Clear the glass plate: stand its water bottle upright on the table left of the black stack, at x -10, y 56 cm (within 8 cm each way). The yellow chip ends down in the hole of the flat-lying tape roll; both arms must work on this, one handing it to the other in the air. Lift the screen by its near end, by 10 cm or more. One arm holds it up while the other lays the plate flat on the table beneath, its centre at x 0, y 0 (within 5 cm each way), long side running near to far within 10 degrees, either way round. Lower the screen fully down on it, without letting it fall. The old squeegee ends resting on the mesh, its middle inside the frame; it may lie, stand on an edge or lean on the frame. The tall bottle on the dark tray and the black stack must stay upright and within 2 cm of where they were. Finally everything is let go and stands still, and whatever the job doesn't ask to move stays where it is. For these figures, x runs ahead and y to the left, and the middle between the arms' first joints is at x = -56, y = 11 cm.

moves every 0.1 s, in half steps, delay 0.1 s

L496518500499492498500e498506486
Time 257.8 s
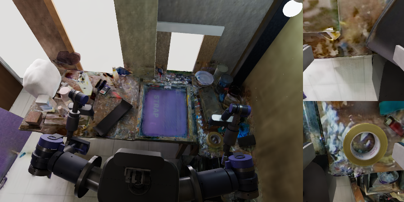C558 R625802384503600505599497489089e627789324 L385805402498600498599502488090e373791346

R498502496 L486564502502472495500e493522450
R500502496 L467614495502450495500e487534407
L445640481501442497500e484536387
L438628473501448502500e485526395
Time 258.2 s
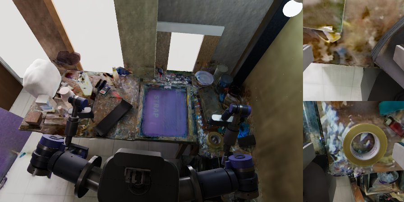C558 R625802384503600505599497489089e627789324 L380822402501600499599499514090e371795335

L451588474501464502500e491516427
L479532488500488500500e498506470
hold
L502496505
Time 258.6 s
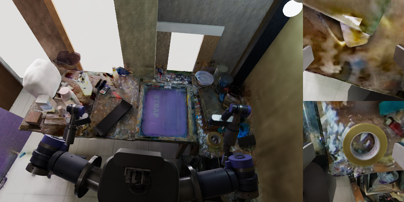C558 R625802384503600505599497489089e627789324 L372838397500600499594501535090e369798321

L502496504
L502496504
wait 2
L501498502
L499500503500500500460
L500502504500500500460
L500502504500500500475
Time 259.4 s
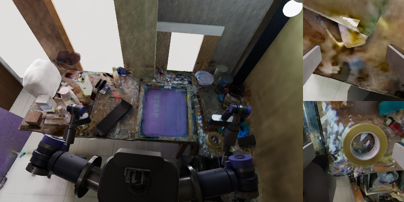C558 R625802384503600505599497489089e627789324 L372838398500600499594500534061e370798321

L501504502
L501504502
L499504503
L500504504
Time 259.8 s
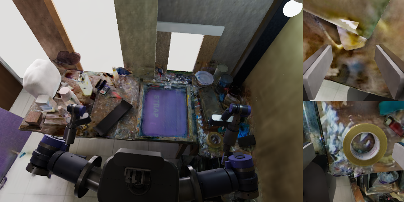C558 R625802384503600505599497489089e627789324 L372838398500600499594500534047e370798321

L500504504
hold
L499502503
L499504503
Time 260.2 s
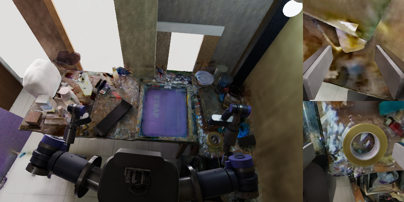C558 R625802384503600505599497489089e627789324 L372839399500600499594501534047e370798321

L501504502
L501504502
hold
L500504500
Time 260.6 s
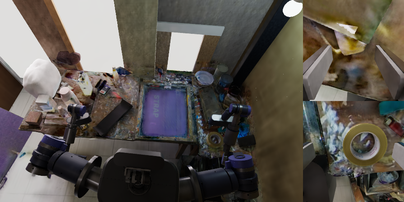C558 R625802384503600505599497489089e627789324 L372840399500600499594500534047e370798321

L500504500
L498504501
L498504501
L500506500
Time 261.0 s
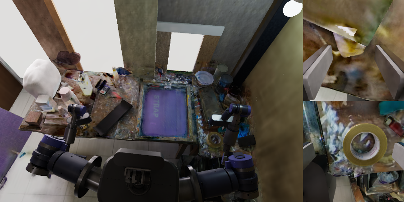C558 R625802384503600505599497489089e627789324 L372841400500600499594500534047e370798321

L500506500
L500504500
L501504502
L500500500
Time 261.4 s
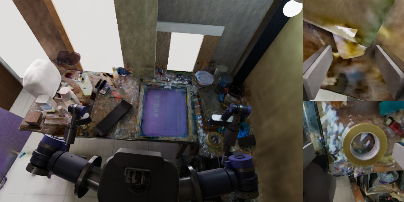C558 R625802384503600505599497489089e627789324 L372842400500600499594500534047e370798321

L500500500
L500500500
L500496500
L500496500
hold
L500498500500500500495
L499498498500500500495
L498500496500500500493
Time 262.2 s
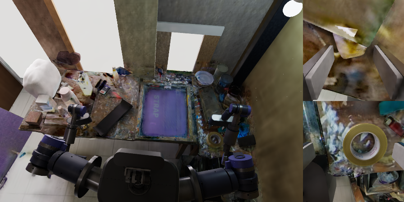C558 R625802384503600505599497489089e627789324 L372841399500600499594500534043e370798321

L499500492500500500493
L500500491500500500493
L500500491500500500493
L499500492500500500493
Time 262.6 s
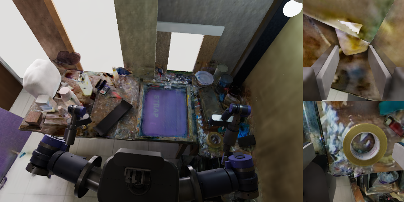C558 R625802384503600505599497489089e627789324 L372841398500600500594500534032e370799319

L499500494500500500493
L499500494500500500495
L499500494500500500495
L499498494500500500507
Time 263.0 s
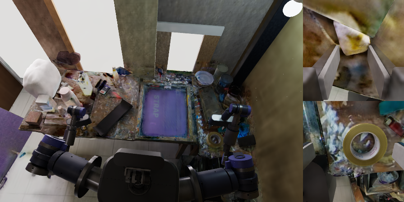C558 R625802384503600505599497489089e627789324 L372841397500600500594500534031e369799318

L499498494
L500500496
L500500496
L500500496
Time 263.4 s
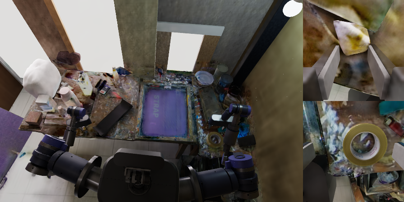C558 R625802384503600505599497489089e627789324 L372841395500600500594500534031e369799317

hold
L500500496
L500500496
L500500496
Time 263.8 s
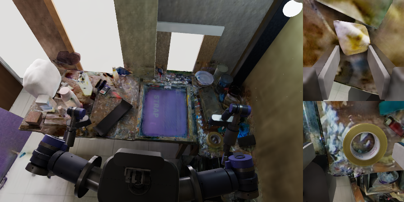C558 R625802384503600505599497489089e627789324 L372841395500600500594500534031e369799316

L500500496
L499500494
L500498496
L499498498e511502500
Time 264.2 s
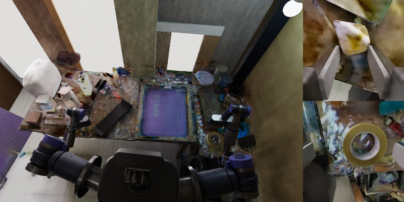C558 R625802384503600505599497489089e627789324 L372841393500600500594500534031e370799315

hold
hold
hold
hold
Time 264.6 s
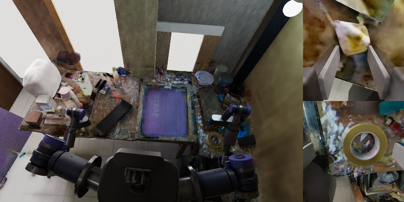C558 R625802384503600505599497489089e627789324 L372841393500600499594500534031e371799315

L500500500500500500514
L500500500500500500511
hold
hold
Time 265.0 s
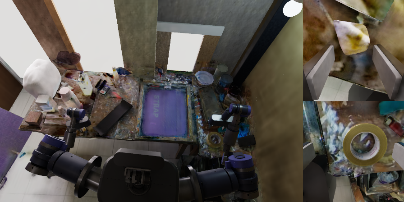C558 R625802384503600505599497489089e627789324 L372841393500600499594500534042e371799315

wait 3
L501500502500486500500
L501502506500470500500
L501502508500470500500
L501500508500474500500
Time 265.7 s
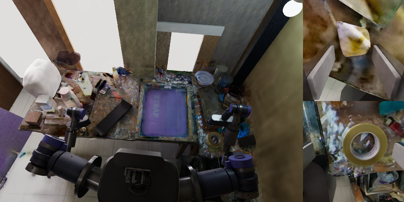C558 R625802384503600505599497489089e627789324 L372842394500600499589501546042e373800316

L502500505500484500500
L502500504500492500500
L501500502500496500474
L500500500500498500474
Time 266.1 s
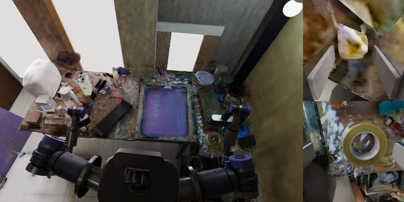C558 R625802384503600505599497489089e627789324 L372841395500600499583501556037e376800317

L500500500500500500485
L500500500500500500485
L500500500500500500485
L501474497
L501448497
L502428499
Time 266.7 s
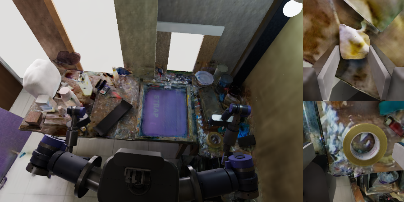C558 R625802384503600505599497489089e627789324 L372838394500600499583501556031e377800319

L502418499
L503416501
L504416498
L503452501
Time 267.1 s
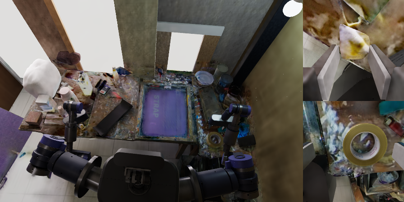C558 R625802384503600505599497489089e627789324 L372821393500600499583501556031e377798327

L501488502
hold
hold
L509500505502504499490e503500501
L529502515505516496490e509500500
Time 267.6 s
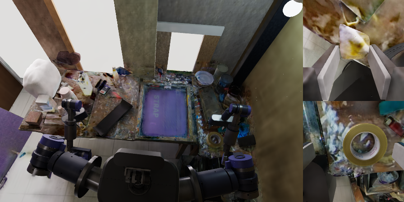C558 R625802384503600505599497489089e627789324 L373817394500600500583500556031e378797331

L559506528508532494490e517502499
L590506539513548490490e525502497
L618504543518560487490e531502497
L647500543522570486490e538502496
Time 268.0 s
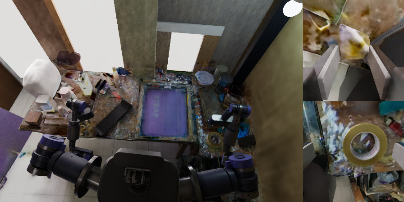C558 R625802384503600505599497489089e627789324 L387818400506600507595492530031e382798331

L670492537526576484490e544500495
L692482527529580481490e548500494
L708474514532584479490e550498493
L708464498534582478490e549498491
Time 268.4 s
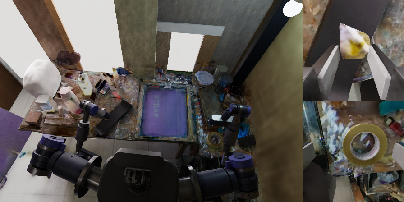C558 R625802384503600505599497489089e627789324 L425815407526595517593480469031e391798330

L713452481536578477490e550496493
L702444466538572476490e547496492
L688438455536568477490e544494491
L667438447532560479490e543494494
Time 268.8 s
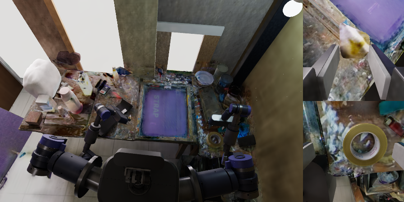C558 R625802384503600505599497489089e627789324 L469805403553583519555484418031e401797329

L646438443530550478490e538494492
L613448449525540482490e527496492
L579462460518528487490e522496495
L544476476510516493490e512498497
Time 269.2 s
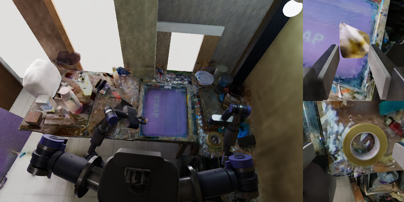C558 R625802384503600505599497489089e627789324 L497793392569571513521497402031e408796327

L517492490503506497490e504498500
hold
hold
hold
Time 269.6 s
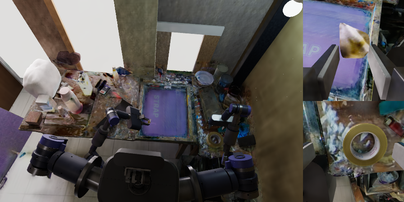C558 R625802384503600505599497489089e627788325 L501791390572568512517500401031e409796327

hold
R472464506500500500460
R443428510500500500460
R431414513500500500460
R431416513500500500479
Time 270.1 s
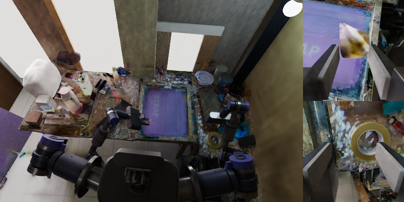C558 R618793385503600504599497488043e624785332 L501791390572568512516500401031e409796327

R460450509502498499494
R489486505e503492512
hold
hold
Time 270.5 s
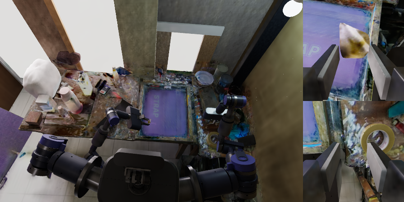C558 R611784387504600505599497489030e620780342 L501791390572568512516500401031e409796327

hold
R478506510501498506500e487502499
R415520532502488519500e452508502
R331532552503478536500e410512501
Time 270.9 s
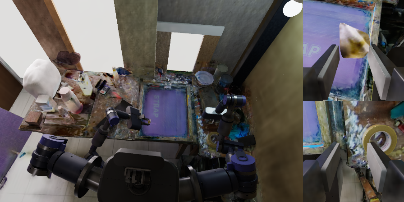C558 R607785389500600506600501491030e617781342 L501791390572568512516500401031e409796327

R251532555501472552500e376510497
R199514537498470564500e359504489
R177486508492474569500e357496484
R196462479488480565500e369490478
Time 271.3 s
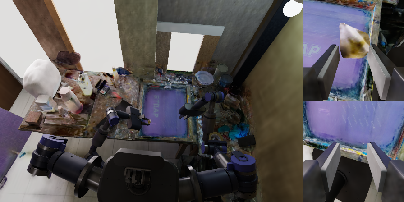C558 R553790398460592502591540508030e593783340 L501791390572568512516500401031e409796327

R255450463486484552500e395488477
R357464470490490531500e438490484
R445482485497496512500e475496494
R489496496
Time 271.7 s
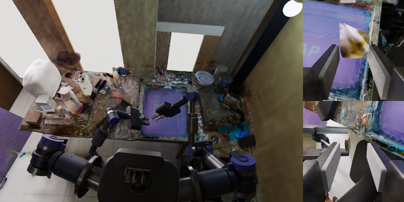C558 R510783393434574490573567512030e574781336 L501791390572568512516500401031e409796327

hold
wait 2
R488512497e497504493
R466534487e491512475
R464538483e489514472
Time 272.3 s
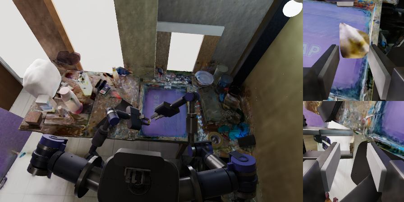C558 R508784393433574491573568512030e574781336 L501791390572568512516500401031e409796327

R480520489e493506485
R495504498
hold
hold
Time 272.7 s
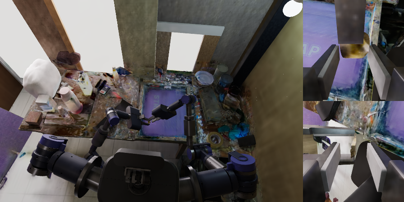C558 R504788391433573490572568512030e573783332 L501791390572568512516500401031e409796327

hold
R500500500500500500470
R500500500500500500470
R500500500500500500488
R500500500500500500491
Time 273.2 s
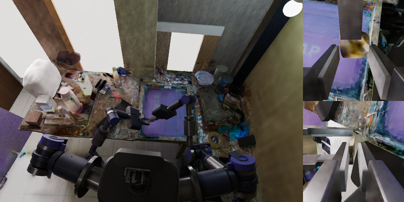C558 R504788391433574490573567512009e573783332 L501791390572568512517500401031e409796327

R500498500500500500491
R500500500500500500491
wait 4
L500500500500500500530
L500498500500500500530
L500500500500500500518
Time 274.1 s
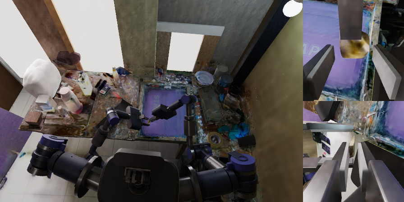C558 R504788391433574490573567512009e573783332 L501791390572568512517500401052e409796327

hold
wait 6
R506502504e501500502
R519506518505502498491e501500502
R537510534510504493491e500500500
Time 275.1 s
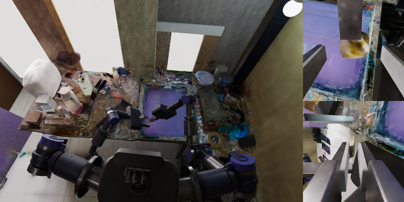C558 R505788392433574491573567513009e573783332 L501791390572568512517500401061e409796327

R559516548513508490491e501498502
R579522559517510488491e502500499
R600528562519512483491e504500498
R620532562517514479491e504500500
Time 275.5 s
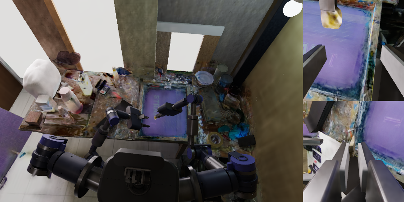C558 R519792403439580503579559516009e573782332 L501791390572568512517500401061e409796327

R640536558513514476491e505498502
R657540546510514474491e505498502
R674544531507514471491e504500500
R685548511501516469491e506500499
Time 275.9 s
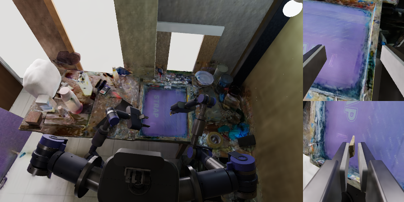C558 R550800414456588517590542514009e574782333 L501791390572568512517500401061e409796327

R688548488497516469491e508502499
R684548465490514469491e508502499
R677548444485512472491e509502500
R664544426480512476491e509502500
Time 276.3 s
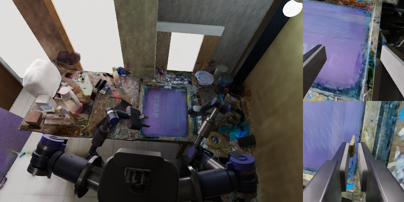C558 R590810410480597517598520504009e575783333 L501791390572568512517500401061e409796327

R645538413478510479491e507502501
R625532407477510484491e506502499
R602524406479508488491e505502498
R581520411481506491491e505502498
